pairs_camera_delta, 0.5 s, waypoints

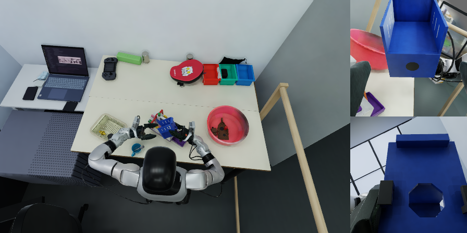R -21 55 939, -81 -48 -32, 3 -59 80, 60. L -105 72 954, 98 -13 -12, -2 58 -81, 81. Camera 1083, 2 -47 -88

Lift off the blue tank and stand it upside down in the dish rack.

R: position x=+0 y=+0 z=-2 rotation rx=+0.3 ry=-0.4 rz=-0.1 grip=-15 | L: position x=+41 y=-5 z=-7 rotation rx=+0.7 ry=+0.5 rz=+0.7 grip=+1
